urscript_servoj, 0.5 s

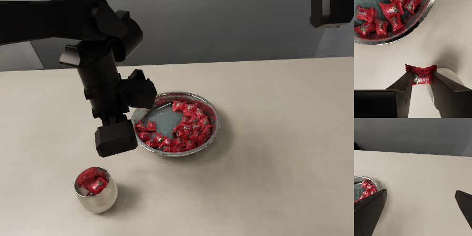R joints -1 70 77 -46 -1 0, 351 -286 309, 78 0 -63, -1 -100 -1, 86. L joints -28 111 93 -72 1 51, 323 108 110, 1 -1 -100, -98 -20 0, 19. Camera 0 16 464, 71 -6 -70, -11 -99 -3
servoj([-0.0255, 1.2151, 1.3368, -0.8035, -0.0212, -0.0020]) # right
rq_move(0) # right
servoj([-0.4823, 1.9312, 1.6247, -1.2537, 0.0134, 0.8816]) # left
rq_move(199) # left

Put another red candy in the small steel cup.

servoj([-0.4179, 1.6146, 1.2478, -1.2147, -0.0045, 1.2155]) # left
rq_move(213) # left
